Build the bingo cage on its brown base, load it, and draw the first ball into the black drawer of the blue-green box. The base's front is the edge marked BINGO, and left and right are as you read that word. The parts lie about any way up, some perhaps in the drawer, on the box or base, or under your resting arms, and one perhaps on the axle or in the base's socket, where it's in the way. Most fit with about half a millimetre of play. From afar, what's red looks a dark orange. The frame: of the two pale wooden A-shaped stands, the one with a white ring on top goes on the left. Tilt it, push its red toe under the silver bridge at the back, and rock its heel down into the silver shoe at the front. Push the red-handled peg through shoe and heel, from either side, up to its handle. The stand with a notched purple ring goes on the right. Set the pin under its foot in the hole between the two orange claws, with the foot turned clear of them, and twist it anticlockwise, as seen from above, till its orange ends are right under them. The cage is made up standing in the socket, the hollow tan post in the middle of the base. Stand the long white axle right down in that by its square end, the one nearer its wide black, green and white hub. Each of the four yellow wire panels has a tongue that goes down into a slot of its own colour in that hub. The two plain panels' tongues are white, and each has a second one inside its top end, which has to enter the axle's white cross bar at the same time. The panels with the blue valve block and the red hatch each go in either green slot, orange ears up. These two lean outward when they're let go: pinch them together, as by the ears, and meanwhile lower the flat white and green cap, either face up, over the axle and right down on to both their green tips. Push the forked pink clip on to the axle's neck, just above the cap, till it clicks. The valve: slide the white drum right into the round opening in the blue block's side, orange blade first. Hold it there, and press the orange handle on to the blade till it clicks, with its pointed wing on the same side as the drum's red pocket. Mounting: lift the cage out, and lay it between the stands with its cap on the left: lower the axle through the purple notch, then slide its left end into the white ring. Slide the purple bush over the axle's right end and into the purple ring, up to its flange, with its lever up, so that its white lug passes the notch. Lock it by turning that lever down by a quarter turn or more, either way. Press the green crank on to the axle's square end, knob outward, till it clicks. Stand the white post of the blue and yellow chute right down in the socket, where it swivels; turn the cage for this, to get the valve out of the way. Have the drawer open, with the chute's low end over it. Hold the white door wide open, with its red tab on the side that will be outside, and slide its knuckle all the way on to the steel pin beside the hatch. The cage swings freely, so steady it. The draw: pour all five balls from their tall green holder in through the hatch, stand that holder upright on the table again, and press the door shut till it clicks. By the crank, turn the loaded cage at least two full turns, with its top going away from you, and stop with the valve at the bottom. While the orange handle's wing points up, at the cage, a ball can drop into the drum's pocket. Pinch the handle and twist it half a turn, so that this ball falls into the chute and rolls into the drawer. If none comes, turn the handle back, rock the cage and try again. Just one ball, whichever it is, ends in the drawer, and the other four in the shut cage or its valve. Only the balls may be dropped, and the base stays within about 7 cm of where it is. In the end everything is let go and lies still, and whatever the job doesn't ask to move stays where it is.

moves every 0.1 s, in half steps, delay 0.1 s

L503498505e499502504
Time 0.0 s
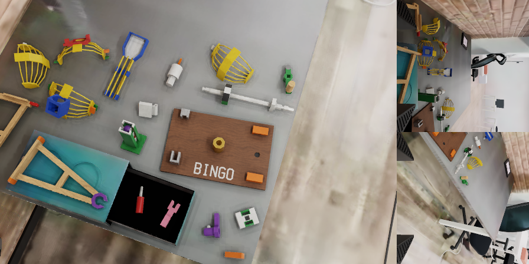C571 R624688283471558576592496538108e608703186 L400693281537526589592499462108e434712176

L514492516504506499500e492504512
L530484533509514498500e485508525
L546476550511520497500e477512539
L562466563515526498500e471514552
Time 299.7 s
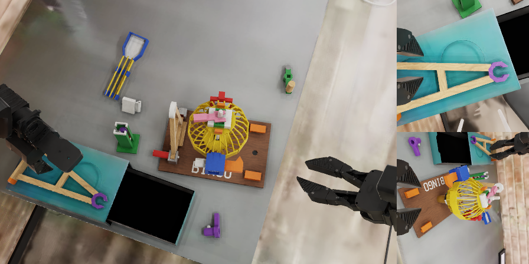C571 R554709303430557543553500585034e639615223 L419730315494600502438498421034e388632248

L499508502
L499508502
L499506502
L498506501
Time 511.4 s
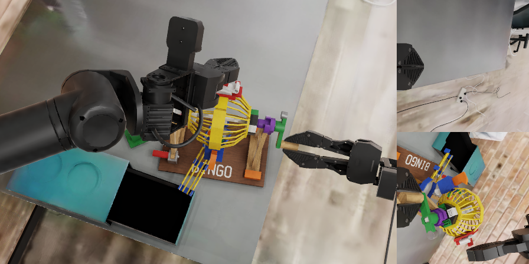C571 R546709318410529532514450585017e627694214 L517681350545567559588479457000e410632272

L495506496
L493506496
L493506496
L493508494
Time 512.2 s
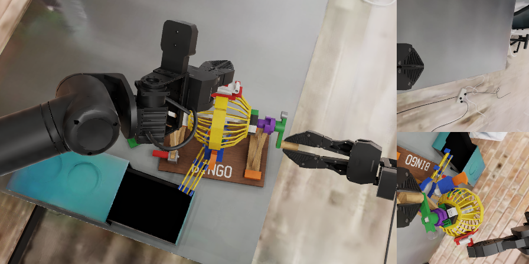C571 R546709318410529532514450585017e627694214 L515682349545567559588479457000e408633271

L500508494
L499506496
hold
hold
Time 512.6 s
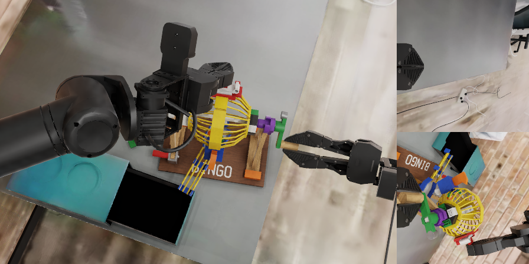C571 R546709318410529532514450585017e627694214 L515683348545567559588479457000e408633271

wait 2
L502490509e505494504
L503468526e517482507
L508456531e519478507
L504466522e512486503
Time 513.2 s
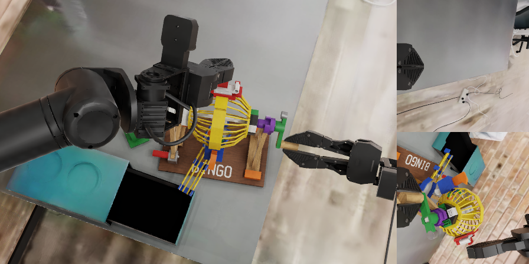C571 R546709318410529532514450585017e627694214 L515680351544568558588479457000e409631272

L502488507
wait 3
L500496500e498500499
L498494501504504499500e493500494
L493490502511508499500e484502489
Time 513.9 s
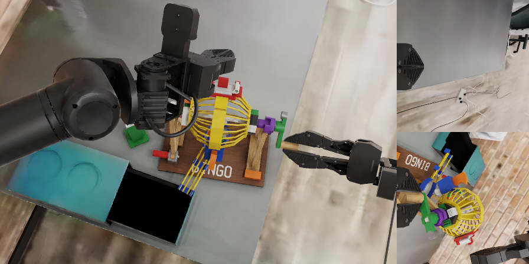C571 R546709318410529532514450585017e627694214 L515677353545567559588479456000e410630272

L485488500515512500500e476506483
L483488495519514499500e469508477
L482486491523518500500e464508472
L482488483524522502500e463510469
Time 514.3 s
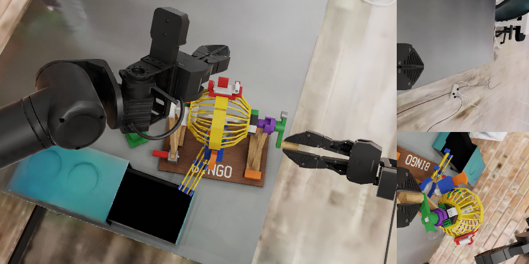C571 R546709318410529532514450585017e627694214 L513674353551559562583485446000e405631268

L480488476526524505500e460512464
L478492465526528505500e459514460
L479498457525530507500e458516455
L476504450524530511500e459518453
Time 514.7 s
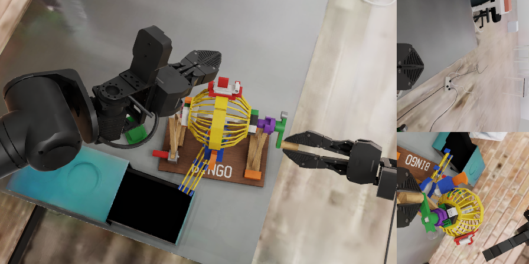C571 R546709318410529532514450585017e627694214 L509672347562549561570500429000e397634260

L478508442523530513500e461518452
L476512437523530515500e464520451
L476520435521530516500e466520449
L476524435518528517500e470520450
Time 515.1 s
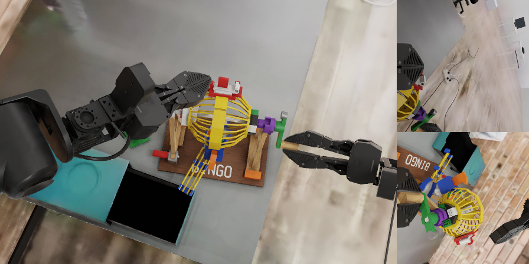C571 R546709318410529532514450585017e627694214 L504673335570545555551521417000e389638250

L476526437516526517500e473520453
L475526441514524516500e477518454
L477526446512520516500e480516459
L479524455510516515500e485514465
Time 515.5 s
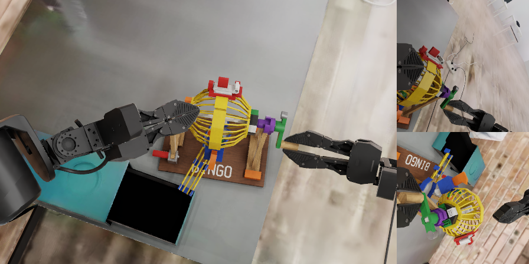C571 R546709318410529532514450585017e627694214 L498679323574549547531536412000e384641241

L483520462507514512500e489512472
L487516473506510510500e493510479
L494508486503504505500e495506488
L498504493e497502495
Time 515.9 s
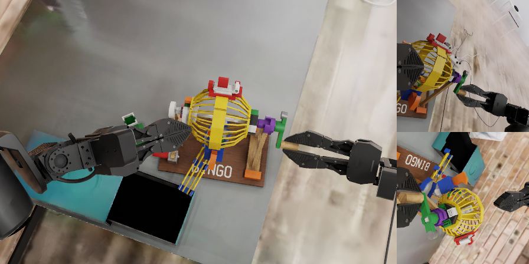C571 R546709318410529532514450585017e627694214 L495683317573553543520543412000e381644236

hold
hold
hold
hold
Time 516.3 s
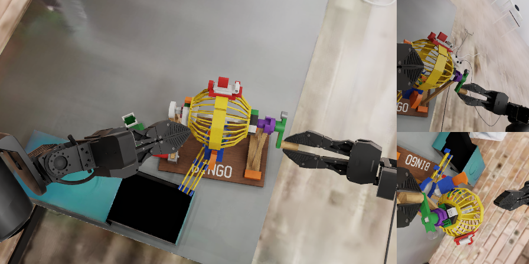C571 R546709318410529532514450585017e627694214 L495683316573553543520543412000e381644236

L502500499502502501500e500500500
L503506497503504505500e501500502
L505518491504508509500e502498507
L508526488507512512500e503496511
L509534484508516517500e505494514
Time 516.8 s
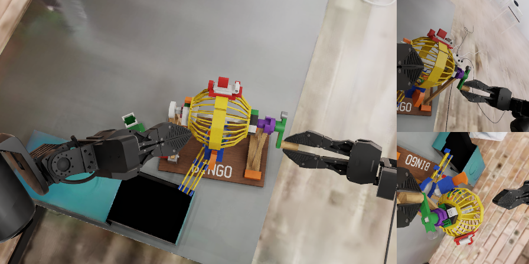C571 R546709318410529532514450585017e627694214 L495685315572555541515546413000e382643236

L508540479509520521500e507494519
L506546477512522524500e507494521
L505554474513524528500e509492521
L502558471514528531500e512490526
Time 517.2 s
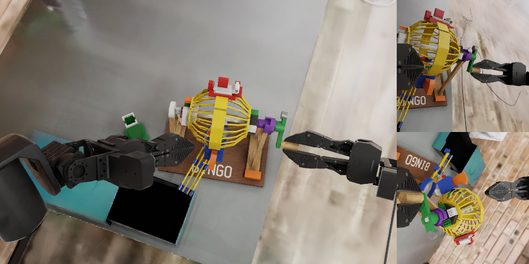C571 R546709318410529532514450585017e627694214 L496694311568564536493555416000e383642240

L497560474516528533500e512490526
L490564475515530535500e513490528
L485562477517532538500e515490529
L481562480518532540500e517490529
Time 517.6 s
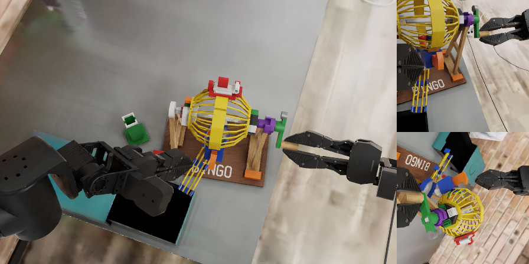C571 R546709318410529532514450585017e627694214 L495706307557576532462559429000e386640245

L478560483520532541500e519490530
L475556487520532541500e519490530
L469550492522532541500e519488528
L468544497524530542500e519488528
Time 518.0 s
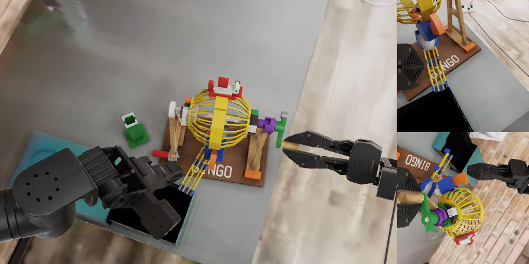C571 R546709318410529532514450585017e627694214 L489718305540585533430552451000e389638251

L468538504524530542500e521490529
L471528509522530539500e522490527
L470522510523528535500e520490524
L473514515526526534500e519490522
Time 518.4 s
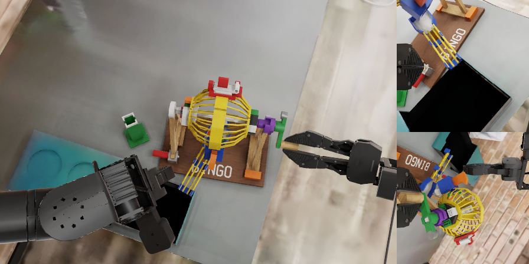C571 R546709318410529532514450585017e627694214 L482724307522587544409534478000e393636257

L477508515526524534500e521490522
L483502516525522530500e521490522
L488498515524520527500e519492520
L489492516522518525500e518492517
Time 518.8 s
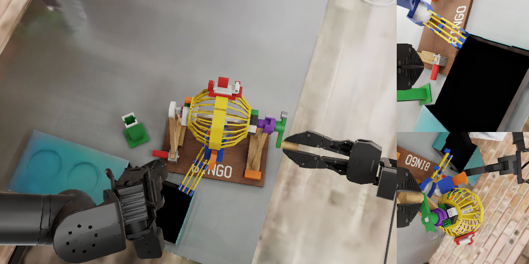C571 R546709318410529532514450585017e627694214 L478725312510581558401514499000e397634261

L494492513519518520500e515492514
L497490512518516517500e513494512
L497490510517512515500e513496512
L500492508514510510500e510496509
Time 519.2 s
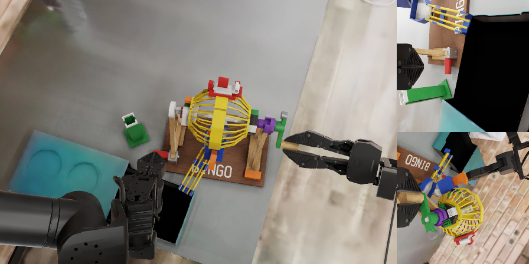C571 R546709318410529532514450585017e627694214 L476722315507572569401498512000e400632264

L501496504509506507500e507498506
L501496502505502505500e505498505
Le503500503
hold
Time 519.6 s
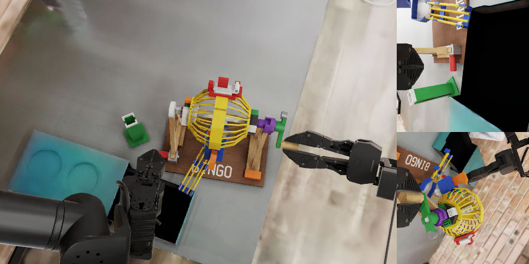C571 R546709318410529532514450585017e627694214 L476721316506568573401492515000e402632266

hold
hold
hold
R498492491 L500500500500502500530
R498482483 L500500500500500500530
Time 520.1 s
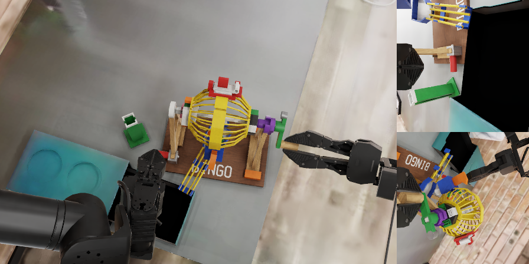C571 R546708318410529532514450585017e627693214 L476721316506568573402492516002e402632266

R497476482 L499500502501500498524
R497474487 L500500500501500498510
R498472491
R500468494
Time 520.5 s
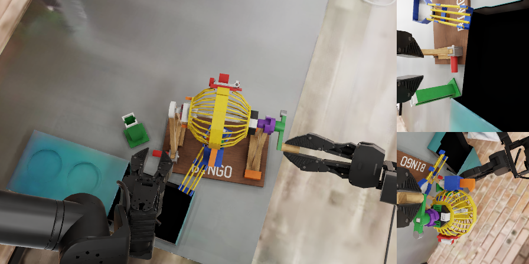C571 R546704316410530532514450586017e629691212 L477721316507568573402493516029e402632265

R501468498
R501468502
R502470509
R503470513
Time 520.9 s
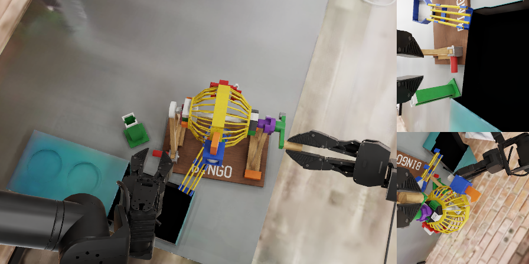C571 R546699315410530532514451586017e630689212 L477721316507568573402493516029e402632265

R503468519
R502470521
R504476524
R505482526
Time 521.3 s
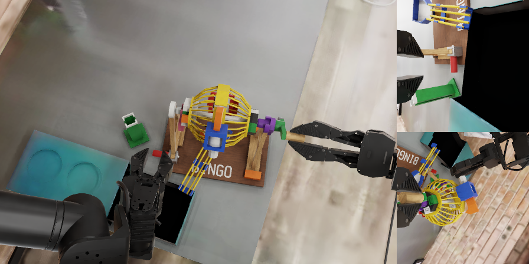C571 R546694319410530531513450586017e631688215 L477721316507568573402493516029e402632265

R503488519
R504492522
R505494526
R508498531
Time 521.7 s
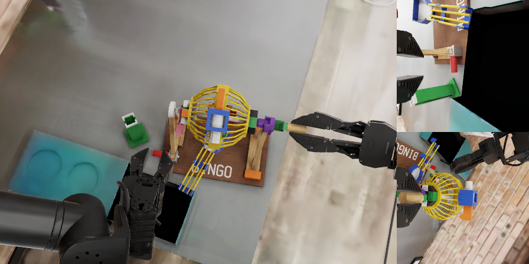C571 R547691323410529531513450586017e631688220 L477721316507568573401493516029e402632265

R508502531
R505504520
R503508519
R504512524
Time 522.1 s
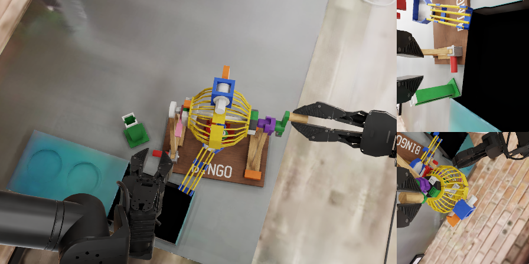C571 R548691328410529532514450585017e630689224 L477721316507568573401493516029e402632265

R504518524
R504522522
R503514513
R501516511
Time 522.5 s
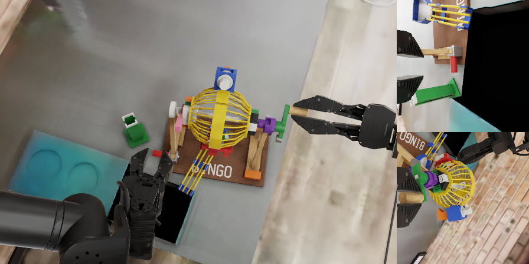C571 R549694332410529532514450585017e628690227 L477721316507568573401493516029e402632265

R501522511
R500516508
R499518504
R499524504
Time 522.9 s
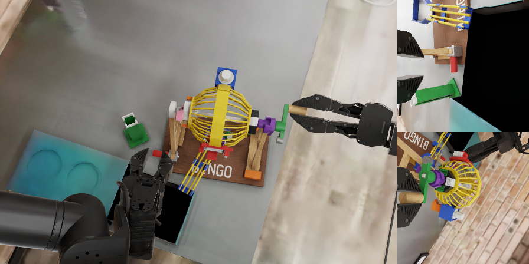C571 R549698334410529532514450585017e627692229 L477721316507568573401493516029e402632265

R498530501
R497530497
R498526491
R499526489
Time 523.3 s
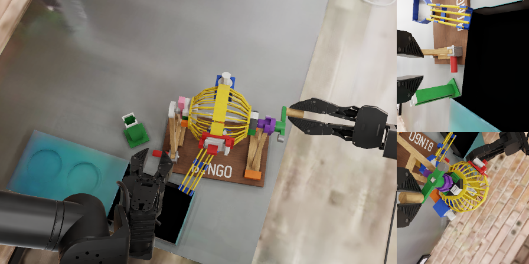C571 R549703334410530532514450585017e625694229 L477721316507568573401493516029e402632265

R498518493
R497516489
R496516484
R497512489
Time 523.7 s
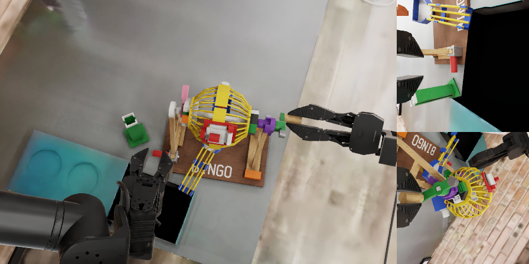C571 R549708332410530532513450586017e624695227 L477721316507568573401493516029e402632265

R497508487
R497510481
R498508485
R498506483
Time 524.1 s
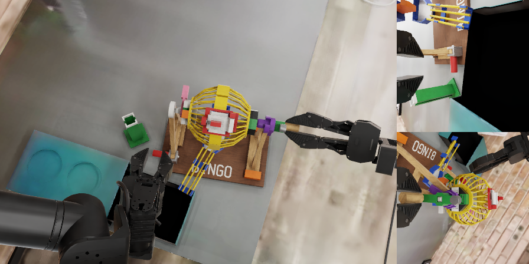C571 R548710329410530531513450586017e625695224 L477721316507568573401493516029e402632265

R498504477
R497502472
R495500472
R498498483
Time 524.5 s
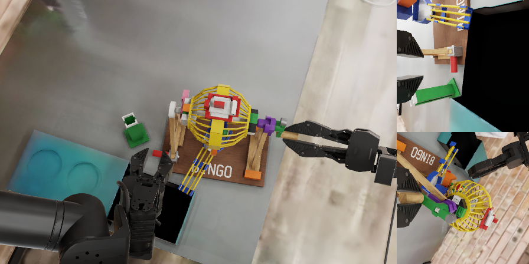C571 R547711325410529531514450586017e626695220 L477721316507568573401493516029e402632265

R498496483
R498492477
R498494483
R498492485
